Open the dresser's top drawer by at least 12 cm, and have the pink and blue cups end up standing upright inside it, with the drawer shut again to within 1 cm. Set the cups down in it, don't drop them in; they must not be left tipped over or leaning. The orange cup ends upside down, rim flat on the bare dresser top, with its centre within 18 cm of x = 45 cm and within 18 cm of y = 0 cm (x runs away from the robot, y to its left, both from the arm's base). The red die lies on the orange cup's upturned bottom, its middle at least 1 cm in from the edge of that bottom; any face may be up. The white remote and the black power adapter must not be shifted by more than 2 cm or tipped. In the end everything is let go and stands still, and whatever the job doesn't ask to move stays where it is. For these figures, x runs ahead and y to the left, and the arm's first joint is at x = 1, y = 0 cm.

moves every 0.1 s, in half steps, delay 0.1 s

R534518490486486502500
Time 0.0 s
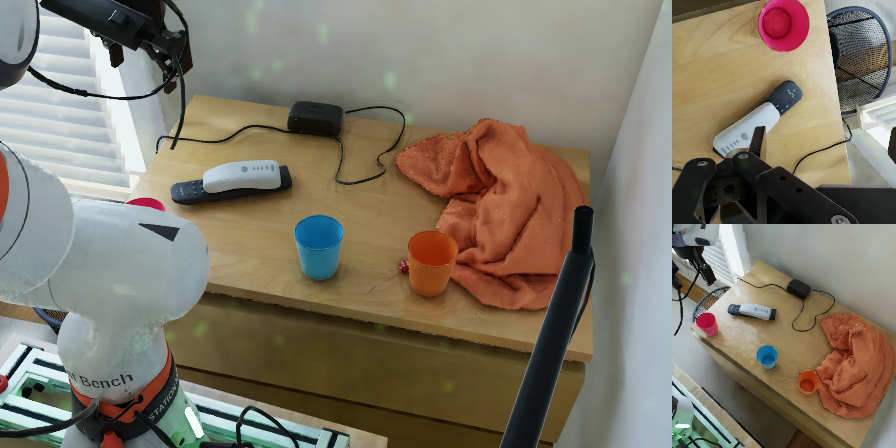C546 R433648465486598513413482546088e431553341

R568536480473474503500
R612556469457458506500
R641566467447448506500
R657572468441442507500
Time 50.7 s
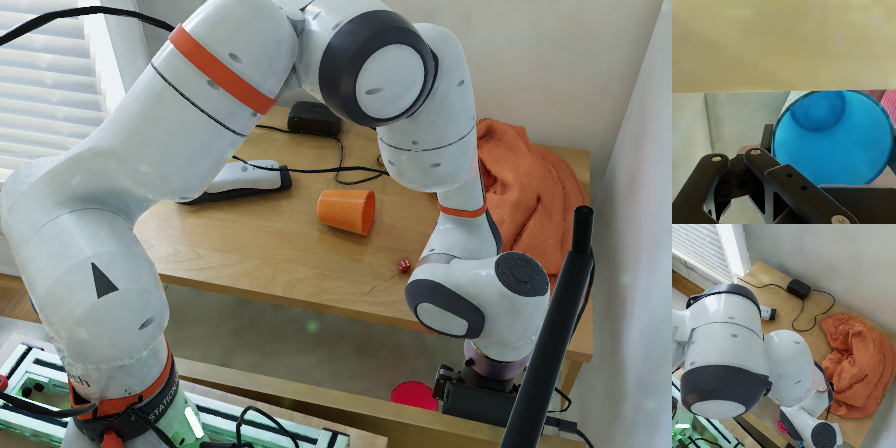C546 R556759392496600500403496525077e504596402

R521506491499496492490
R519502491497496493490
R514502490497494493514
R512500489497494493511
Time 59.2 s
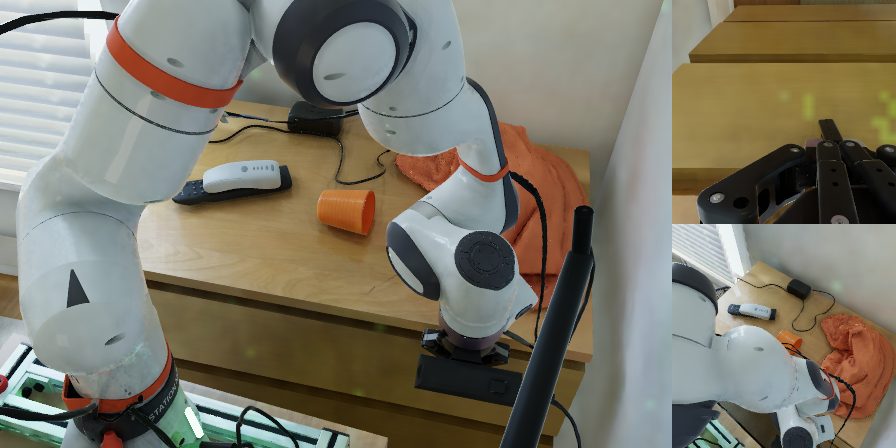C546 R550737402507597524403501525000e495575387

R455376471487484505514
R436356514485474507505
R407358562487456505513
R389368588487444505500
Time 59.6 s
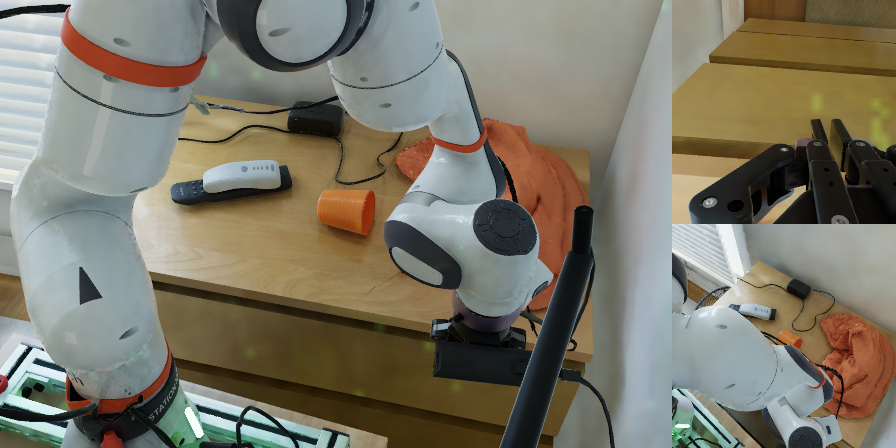C546 R551723401505598518401502514009e485567386

R379384596488436504518
R380394591485434504510
R386402586480434501519
R391408582478434497511
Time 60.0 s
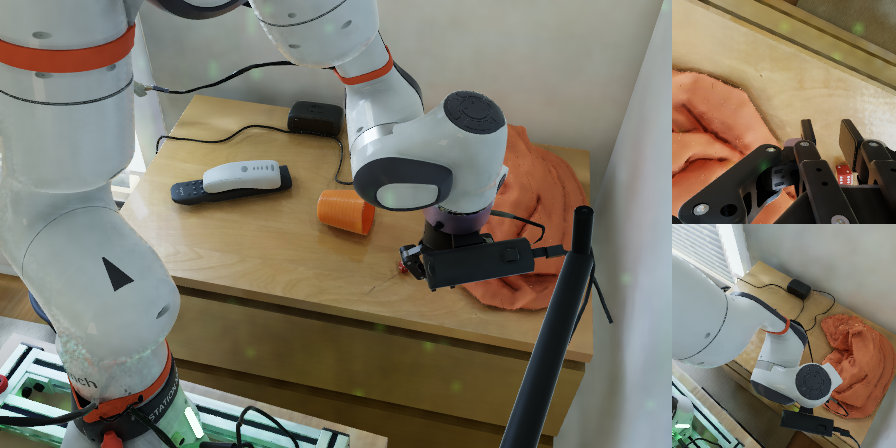C546 R539706423501599512402503479026e467557386

R395416583472436490521
R400422584468438487511
R406434588459442478523
R417444591453444469513
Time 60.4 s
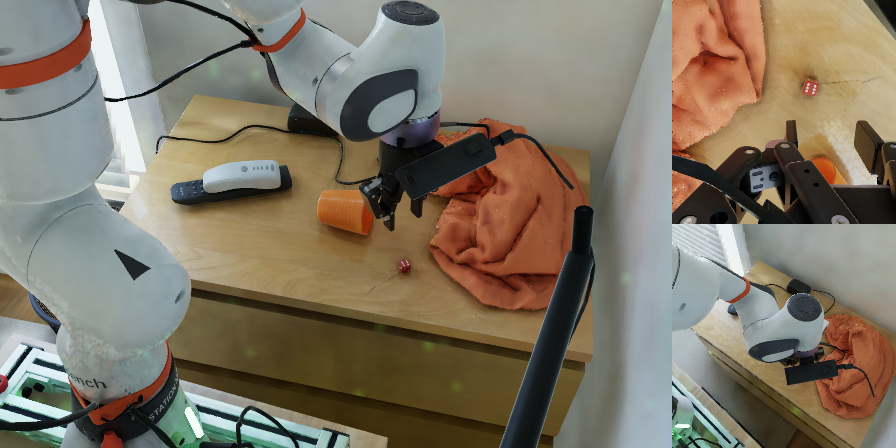C546 R525693443505600501417505445047e456553383

R426468580450450460522
R434490569449456454513
R444520551451462448528
R451544542453464445520
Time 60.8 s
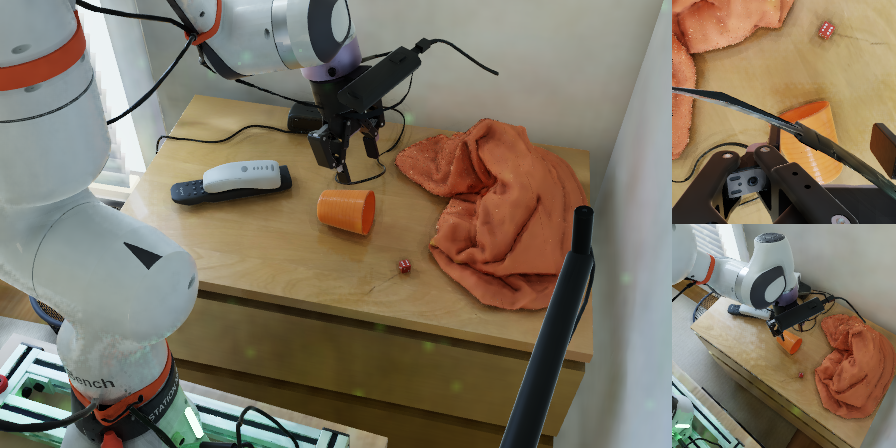C546 R510687461527595484438505422069e451553387

R458570529455466442518
R459584523458466438510
R465592515462470439500
R470594511467472440500
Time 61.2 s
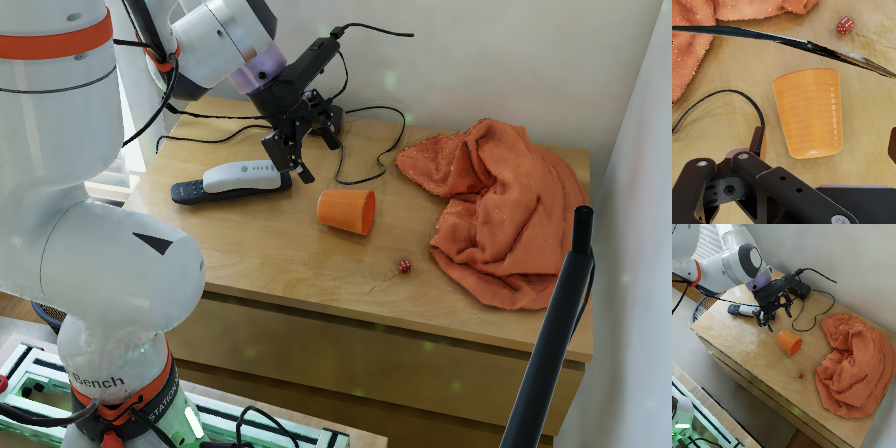C546 R497695469555579475456502410088e450559402

R496566502477482457500
R518536495486490471500
R539508490493498483500
R548488487496502488500
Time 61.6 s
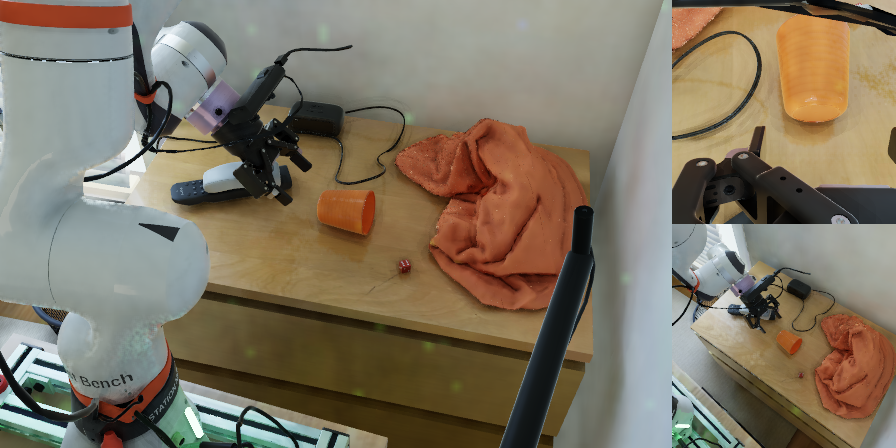C546 R489708472571566474467499406088e447568417

R549480483498502489500
R544482479498500489500
R535488478499500492500
R519494479
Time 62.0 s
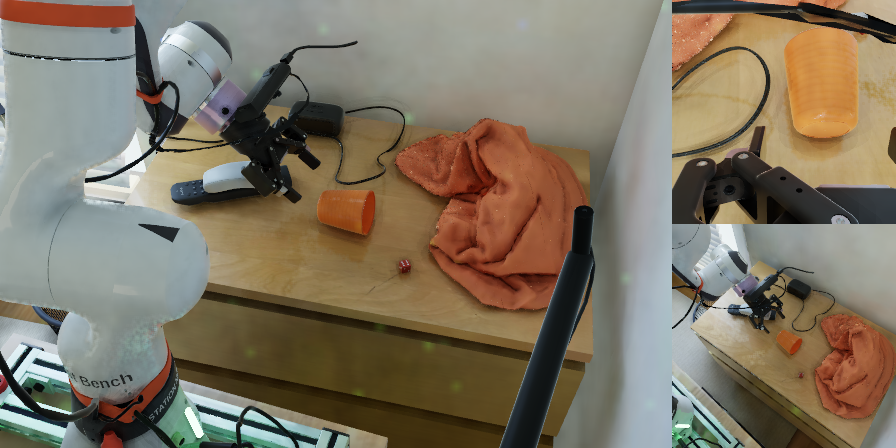C546 R493706472573563473466499406088e448569418

R504496483
R498496489
R495496494
R494494498
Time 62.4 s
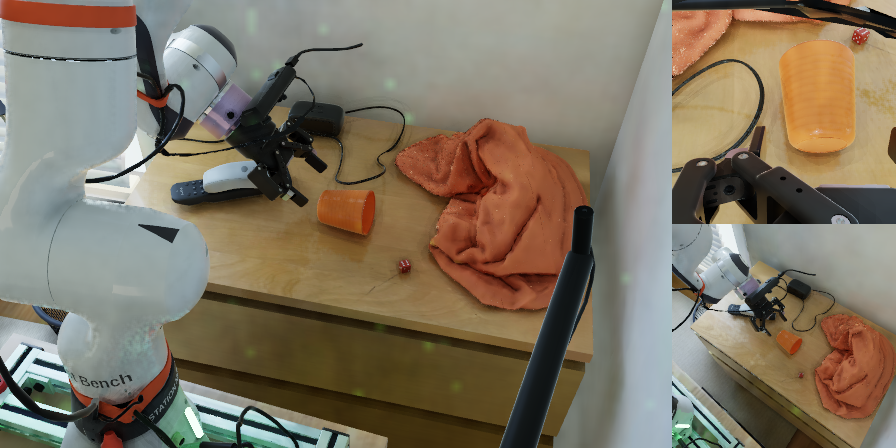C546 R495706470574561473466499406088e448569418

R494494501
R496496502
R496500502
hold
